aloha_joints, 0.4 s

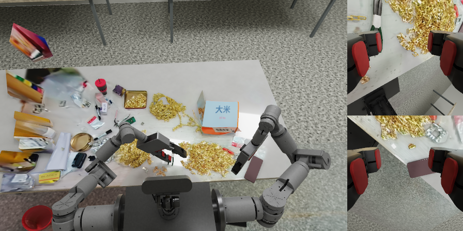R joints -20 37 57 -112 93 133 13, 300 -444 149, -1 -2 -100, 65 -76 1, 106. L joints -132 -97 138 -88 -53 88 -60, 404 -58 69, -7 -61 -79, -10 -78 62, 106. Camera -147 -10 1380, 56 -3 -83, -6 -100 0
[-2.301, -1.692, 2.415, -1.538, -0.917, 1.536, -1.039, 1.00, -0.356, 0.646, 1.001, -1.953, 1.631, 2.325, 0.223, 1.00]

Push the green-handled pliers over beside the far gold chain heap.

[-2.278, -1.678, 2.488, -1.543, -0.909, 1.465, -1.066, 1.00, -0.356, 0.646, 1.001, -1.953, 1.631, 2.325, 0.223, 1.00]
